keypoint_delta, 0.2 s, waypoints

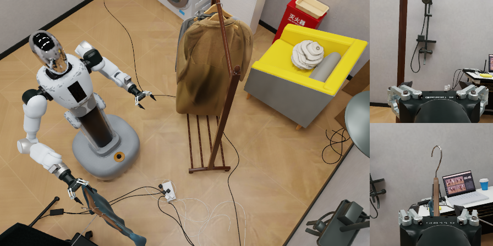R -500 1488 311, 74 11 -66, -67 21 -71, 76. L -218 1617 965, 73 4 -69, -68 -10 -73, 101. Camera 2575, 1 89 46, 100 -1 0

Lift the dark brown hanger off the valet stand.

R517500482498501498505494503
